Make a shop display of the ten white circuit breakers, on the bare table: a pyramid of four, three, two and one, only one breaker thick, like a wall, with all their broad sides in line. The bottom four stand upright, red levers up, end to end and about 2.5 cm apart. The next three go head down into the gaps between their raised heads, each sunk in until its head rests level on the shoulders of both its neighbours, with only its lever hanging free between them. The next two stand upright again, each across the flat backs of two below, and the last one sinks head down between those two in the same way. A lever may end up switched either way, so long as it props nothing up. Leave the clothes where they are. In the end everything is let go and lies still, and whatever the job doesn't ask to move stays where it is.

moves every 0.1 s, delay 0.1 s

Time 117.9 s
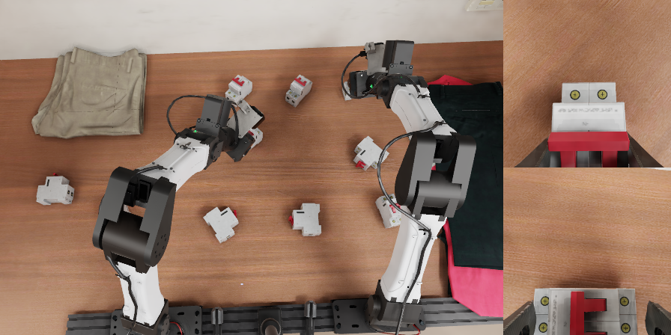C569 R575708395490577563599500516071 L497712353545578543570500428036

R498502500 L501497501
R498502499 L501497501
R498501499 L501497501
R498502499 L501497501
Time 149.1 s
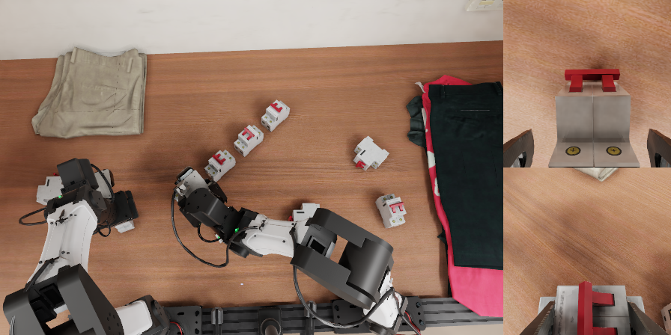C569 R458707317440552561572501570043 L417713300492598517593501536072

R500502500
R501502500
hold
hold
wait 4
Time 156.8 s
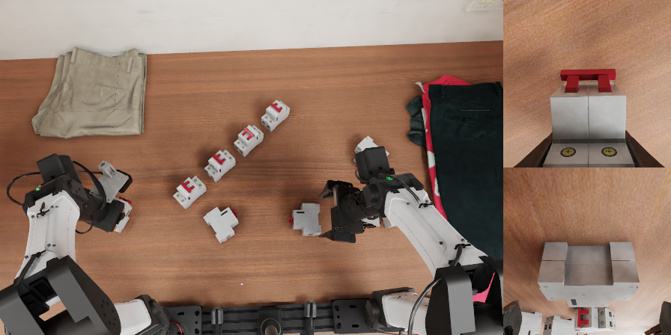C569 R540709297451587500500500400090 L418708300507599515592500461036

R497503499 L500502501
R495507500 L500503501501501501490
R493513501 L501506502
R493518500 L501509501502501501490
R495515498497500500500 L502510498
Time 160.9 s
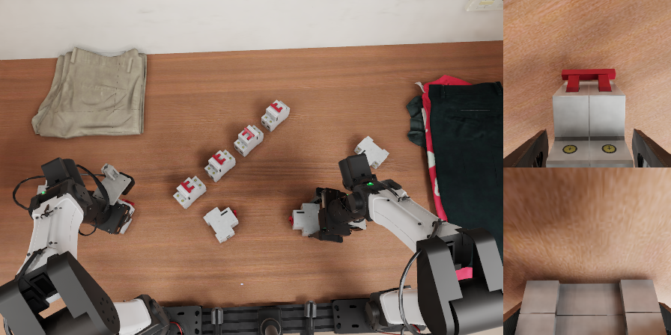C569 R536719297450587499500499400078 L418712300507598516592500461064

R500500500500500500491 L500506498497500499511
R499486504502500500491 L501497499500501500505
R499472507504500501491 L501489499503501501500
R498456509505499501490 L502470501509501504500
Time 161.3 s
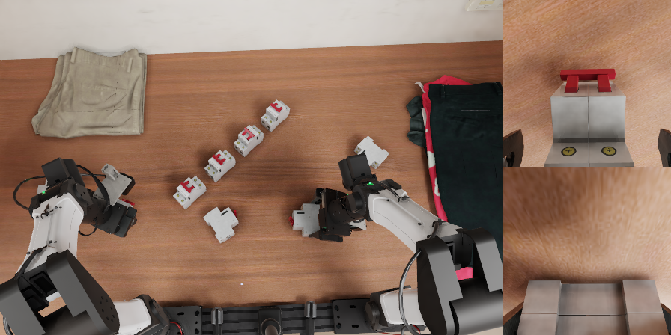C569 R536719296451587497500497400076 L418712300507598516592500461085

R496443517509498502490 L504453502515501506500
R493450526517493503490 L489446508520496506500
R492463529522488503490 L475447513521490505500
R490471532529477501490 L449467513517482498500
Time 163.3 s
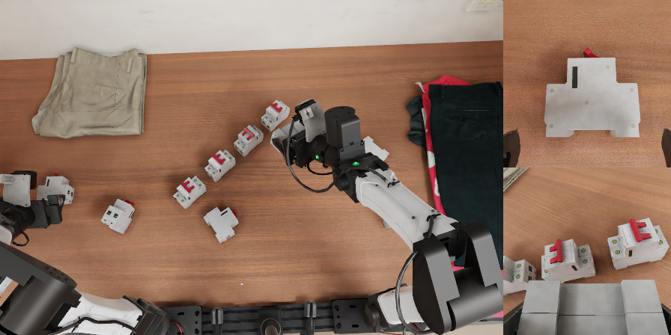C569 R519689345443557559579517559076 L373708310496578563600502504090

R485489526516492494490 L500506502
R488488522511495497490 L500506502
R490484518509497499490 L500504502
R493477516509498500490 L499502502
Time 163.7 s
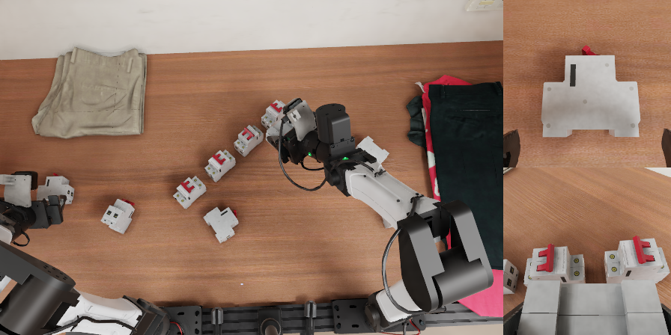C569 R516693349443556560574505567076 L373709310497578562600501504090

R494474515510498501490 L499502501
R495474514509499501490 L499502501
R495475513508499502490 L499502502
R496476513508499502490 L499502502
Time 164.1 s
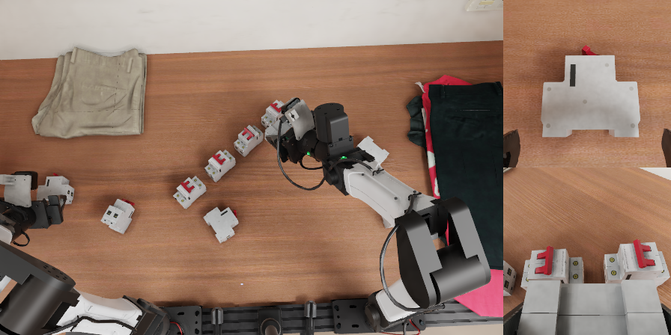C569 R515693350443556560574504567076 L373709310497578562600501504090

R496476512508499502490 L499502502
R496476512507499502490 L499502502
R496477511507499501490 L499502501
R496477512507499501490 L499502501
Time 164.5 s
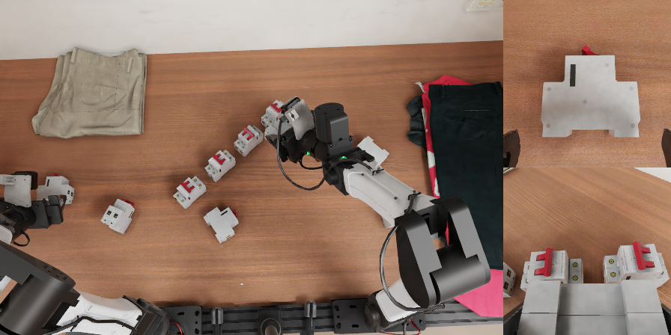C569 R515692350443555561574503567076 L373709310497578562600500504090

R496477512507499501490 L499501501
R496477512507499501490 L499501502
R496477512507499501490 L499501502
R496476512507499501490 L499501501
R497480509506499501490 L499501501
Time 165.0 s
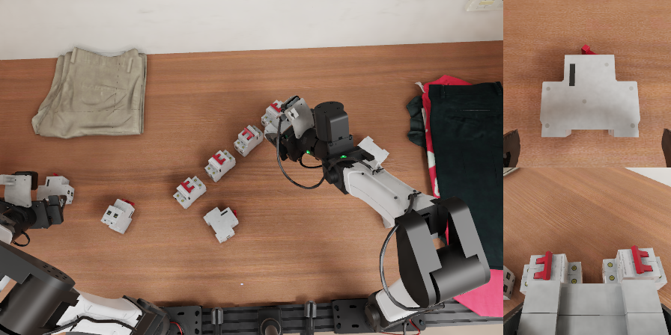C569 R515691352442554561574502567076 L373709310497578562600500504090

R498488504504499501490 L499501501
R499492502 L499501501
R499492502 L499501501
R499492502 L499501501
R499492502 L499501501
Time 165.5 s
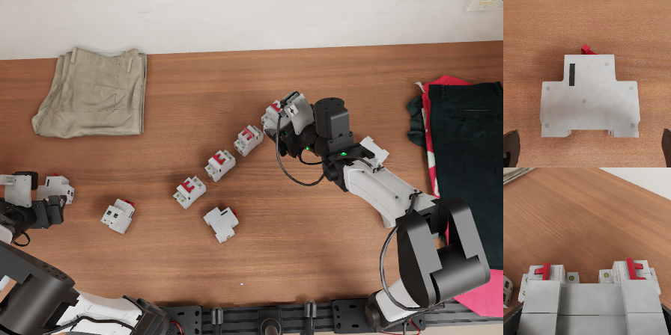C569 R514689353442552562574501568076 L373709310498578562600500504090

R499492502 L498500501
R499493502 L498499502
R499493501 L498498502
R500494501 L498497502
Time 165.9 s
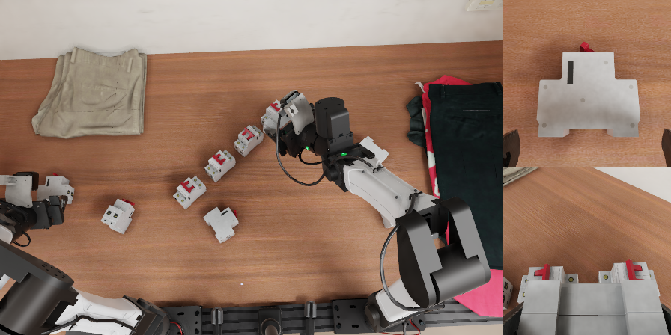C569 R514688353442552563573500568076 L373710310498578562600499504090

R499494501 L498497501
R499494501 L498497501
R497495503 L498501503
R495495506 L498504505
R489498511502499501490 L499511506
R485504515502498502490 L501516508
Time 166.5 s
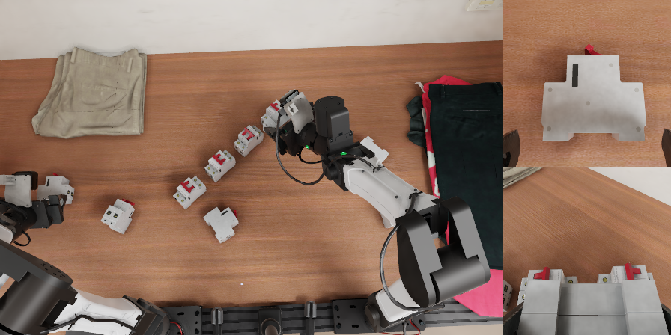C569 R514687354441551563573500568076 L372711310497578563600500505090

R482511516 L503520508498501499500
R482514516501499501490 L504522507
R482513515 L503519505
R485511514501499501490 L502514503
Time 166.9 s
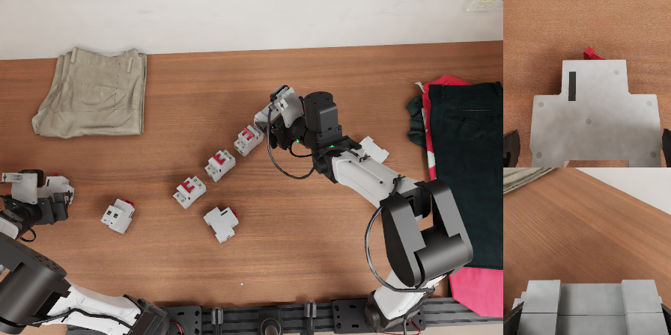C569 R508690359439548563571499570076 L372716314498577563600500503090

R490509512 L501510501
R495509509 L502507499
R496509506 L502505498
R497509505 L502504498499500500500
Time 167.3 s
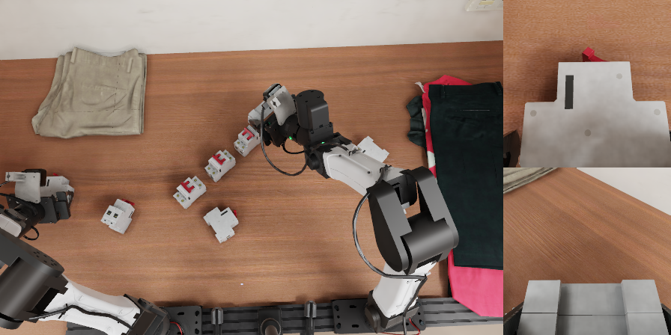C569 R505693362438547563571498571076 L372718315499577563600499503090

R498509503498501500490 L502504498
R499509502497501500490 L502504498
R499507502 L503504498
R499508502 L503504498
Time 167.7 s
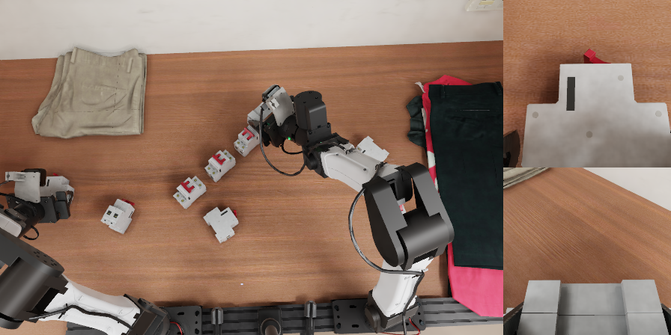C569 R504696363438548562570498571076 L372718315498577564600500503090

R499508501497501500490 L503505497
R500507501 L503504498
R500504501 L503505498
R500504501 L503504498
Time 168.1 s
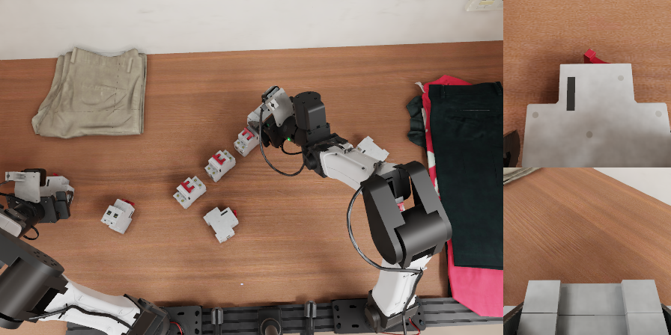C569 R504697363438549562570499571076 L372718315498577564600500503090

R500504501 L503505497
R499504500 L503504497
R500503501 L503504497
R500503501 L503504498
R500503501 L503504498
R499503501 L503504497
R499503501 L503504497
R500503500 L503504497
R500503500 L503504497
R500503500 L503504498
R500503500 L503504498
R500503500 L503504498
R500503500 L503504498
R500503500 L503504497
L503504497
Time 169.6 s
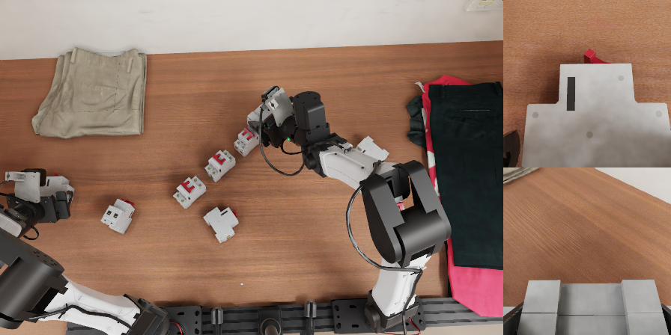C569 R504698363439549562571500571076 L372718315498577564600499503090

L502503498
L501503499
L501503499
L501503499
L501502499
L501502499
L501502499
L501502499
L501502499
R500502500500500500514 L501502499499500501477
R500503500499500499514 L501502499499500501477
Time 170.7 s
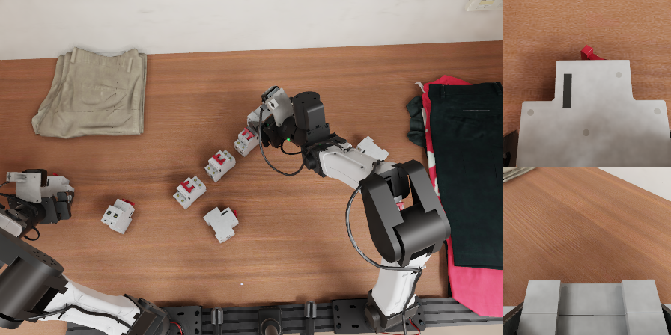C569 R504698363439549562571500570078 L373718315499577563600499503084

R500504499499500499509 L500501499499500500489
R501507497 L500501499499500500491
R502499496500500500500 L497484501500500502491
R502488497502500501500 L494467503501500503491
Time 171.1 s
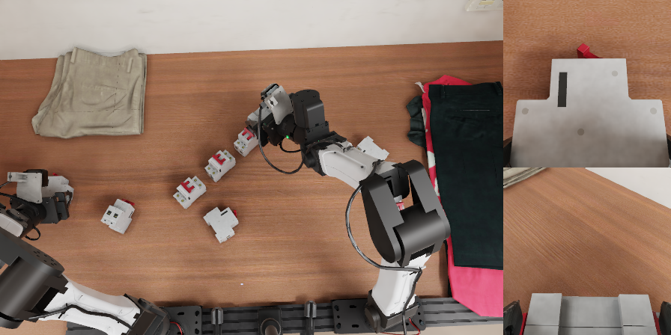C569 R503697364438548562571500570089 L373719315499577563600499503077

R501470496505500502500 L494451504501500504490
R501452495509500504500 L492437506503500507490
R505452491507501504500 L495435513504504512490
R510463486503503503500 L500438517504508516490
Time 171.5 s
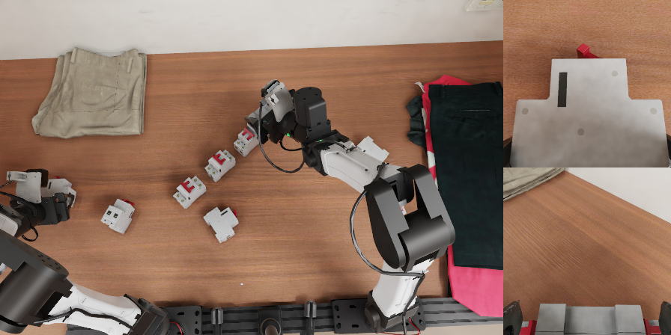C569 R503689364437544565571498570089 L376714312503582558600494503077

R524486477491511503500 L523442520498517519490
R537503470480518503500 L540443520493524522490
R554513460469530505500 L554437525490534529490
R564513454464539507500 L558433528490540535490
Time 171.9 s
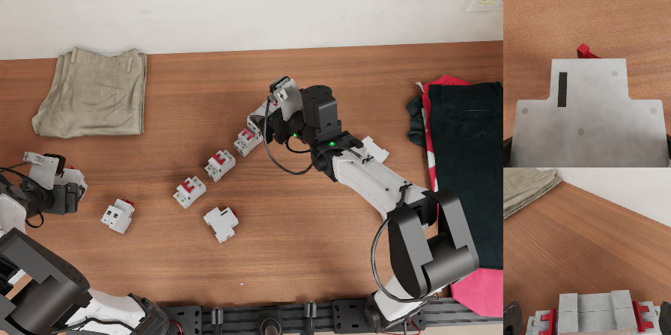C569 R509682357442549565577507563089 L390704316506588547599502484077

R572511451465548507491 L562436527491545539490
R576509452467553506491 L563441525491548540490
R576508453471557505489 L562451524491550540490
R576506455475559503493 L561458526492551540490
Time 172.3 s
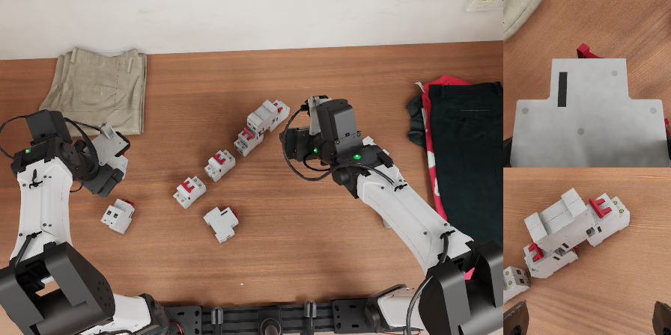C569 R528685340468575559595526518079 L418692323500596529572520434077

R576506455480561500494 L561463527495551541490
R576506455484561496500 L562469528496551541490
R576504455489562492500 L563474527497549542490
R577503455493562489500 L563475528500548543490
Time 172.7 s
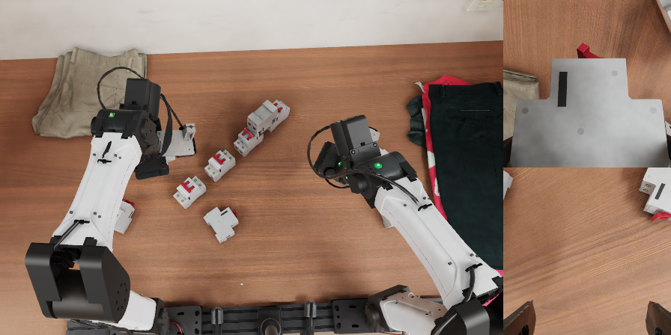C569 R550689322502591542588518456072 L447686330481595524511527404077

R574502457497559486500 L563477530503545543490
R571503457500556484500 L563479530504542543490
R559510464500545484500 L557482529506536541490
R549518469499536485500 L552483528508531538490
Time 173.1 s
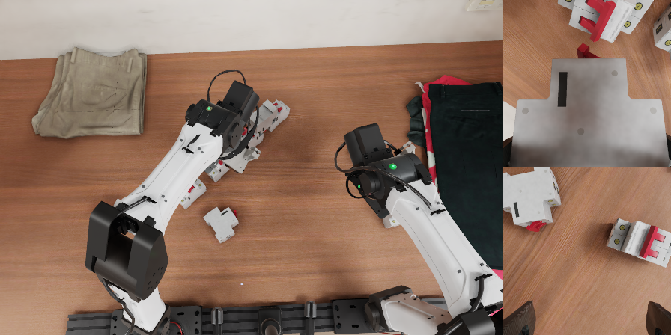C569 R570689308532592524552504415072 L474687337461585537452516414077

R536525479499524489500 L536483526509522530490
R527530486498516492500 L524483524510515523490
R519526489497510494500 L509493517509508515490
R515520487496506495500 L498502512507504511490
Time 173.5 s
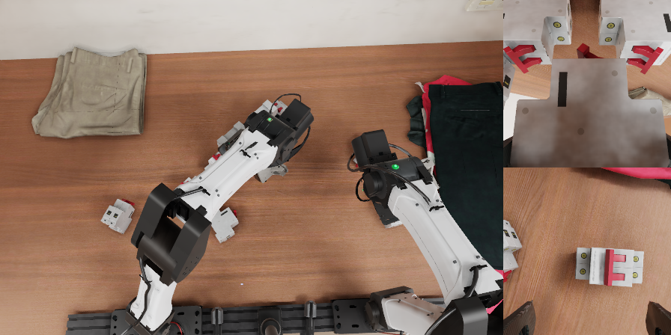C569 R579694306543588517530504405072 L489690341452572550429501430077

R513514486496504495500 L493502507505502508490
R512512486495503495500 L491503503502501508490
R511510487495502496500 L493497504503501506490
R510510487495502496500 L494492505504500505490
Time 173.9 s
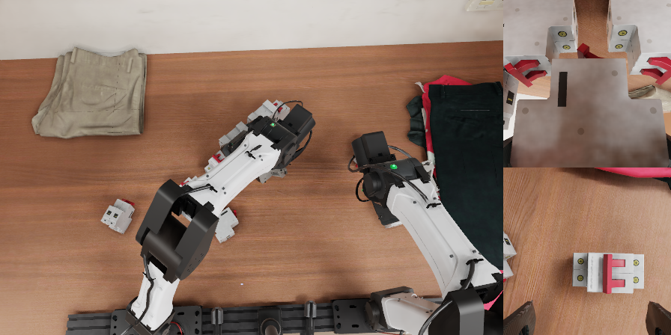C569 R580696306545588516527504404072 L489694343451569552427500432077

R510510487495502496500 L493490504503500505490
R510510487495501496500 L493489504503500505490
R510510487495501496500 L494489504503500505490
R510510487495501496500 L494489504503500505490
R510510487495501496500 L494489504503500505490
R510510487495501496500 L494489504504500505490
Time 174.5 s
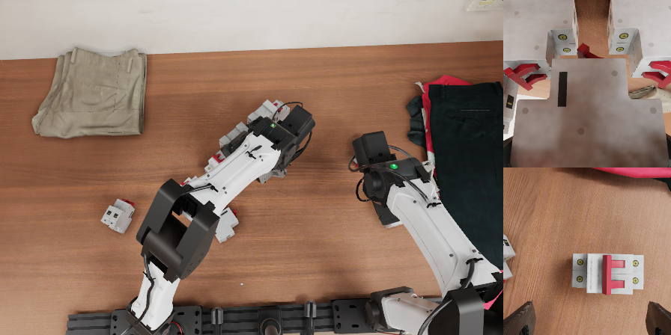C569 R580696305545588515526503404072 L489695343450569553427499432077

R507507490496501497500 L494488504504500505490
R504503495498500498500 L495489504503500504490
R503502497 L496491503502500503490
R502502497 L496491503502500503490
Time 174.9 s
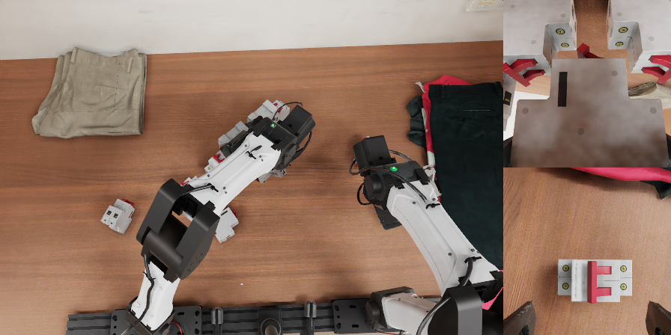C569 R582698303547587512525500403072 L489694343449568553427499432077

R501501497 L496491503503500502490
R501501498 L497491504503500502490
R501501498 L496491503502500503490
R501501498 L496491503502500503490
R501501498 L496491503502500502490
R501501498 L496491503503500502490
L496491503503500502490
L496491503502500502490
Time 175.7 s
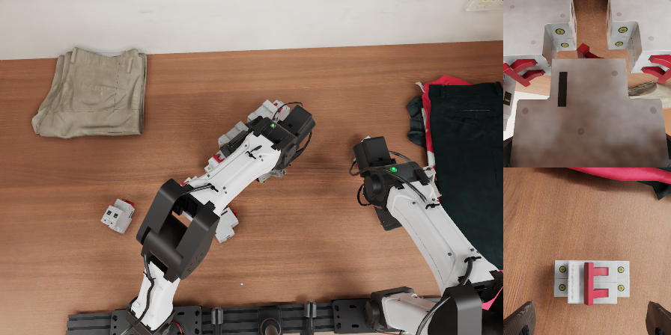C569 R582698302548587512525499403072 L489694343449568553427499432077

L496491503502500502490
L496491503503500502490
L495495503505499503490
L493499504506497503490
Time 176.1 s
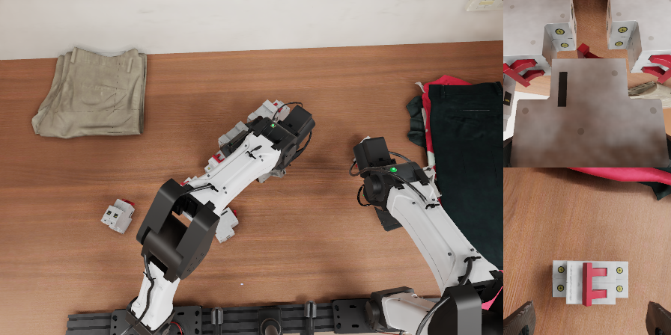C569 R582698302548587511526499403072 L489694343449567554427499432077

L493502503506497503490
L494504503506497503490
L494505502506497502490
L495504501505497502490
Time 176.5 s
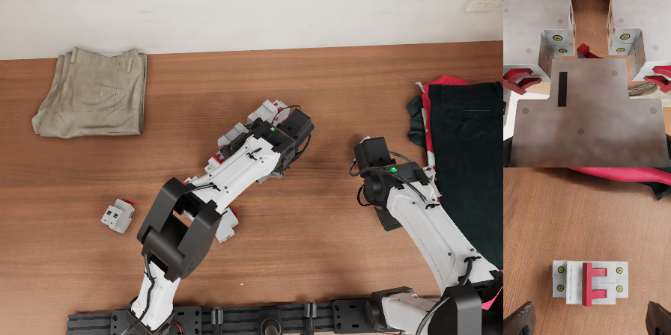C569 R582698302548587511526499403072 L488697343448565555427500431077

L495503501504498502490
L496502502503498502490
L498502501502498501490
L499501501501499500490
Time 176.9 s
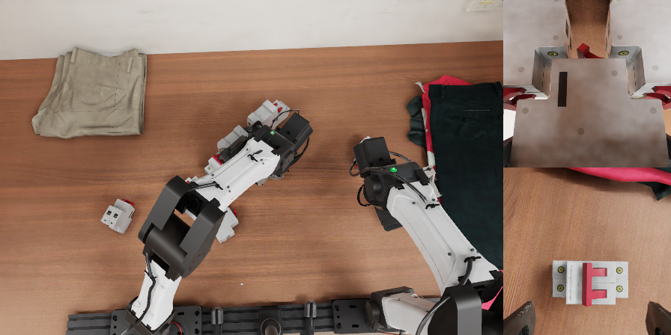C569 R582698302548587511526499403072 L488700343447565555428499431077

L499498501
L500496501
L499496501
L499496501
L499496501
L499496501
L499496501
L499496501
L499496501
L499496501502499500514
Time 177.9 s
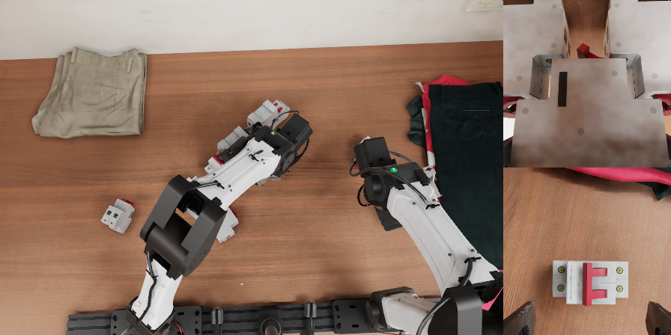C569 R582698302548587512526499403072 L488701343447565554428499431077

L499496501502499500513
L500497501501499500509
L501498500
L501486500502500497500
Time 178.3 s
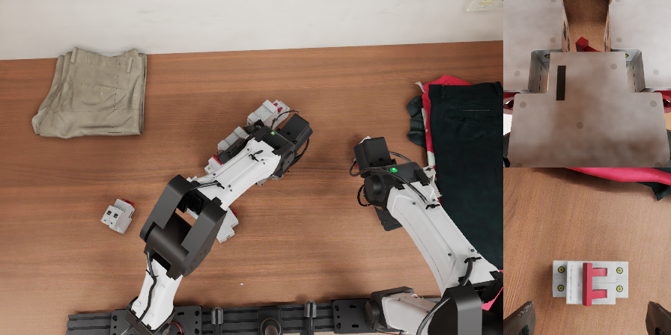C569 R582698302548587512526499403072 L487700343446564555429500430089

L500473500504500496500
L499452498508500493500
L498432497512500490500
L497440496511499489500
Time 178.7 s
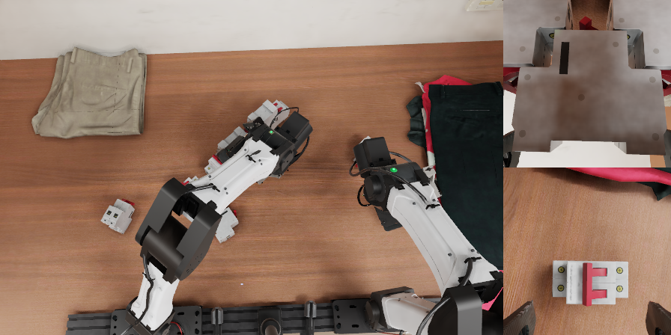C569 R582698302548587512526499403072 L487694343448563557429505430089

L498459496507499490500
L495483495503496490500
L492496494501494489500
L488498489501489482500
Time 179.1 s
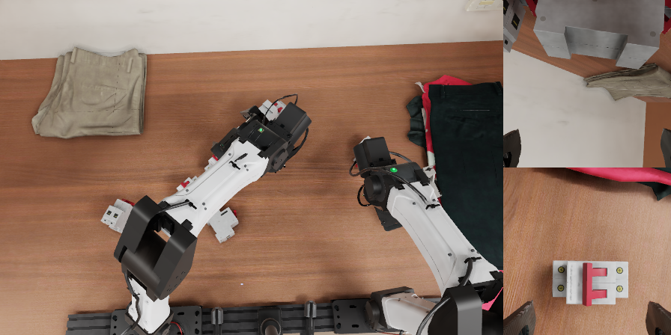C569 R582698302548587512526499403072 L486682342452562562431516430089

L482498486502485477500
L478498483503478471491
L476500479503473466491
L475503476503466461489
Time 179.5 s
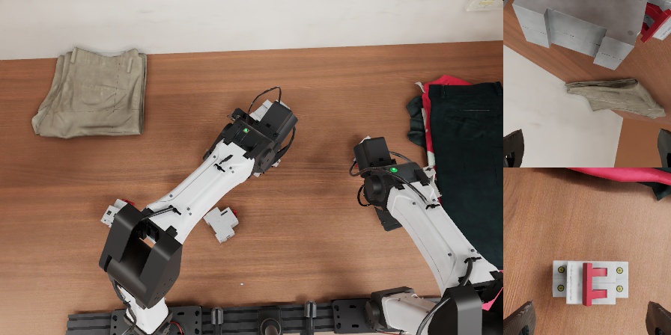C569 R582698302548587512526499403072 L480682339454569556447530421083

L474505473503461458493
L474505472504455456494
L475506470503452456500
L476506470503448456500
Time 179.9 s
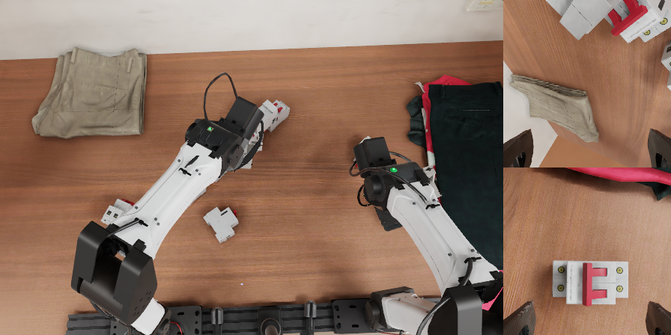C569 R582698302548587512526499403072 L469683331461582543496545411072

L478506469502446457500
L479506469502442458500
L480505470501440459500
L480505470500438460500
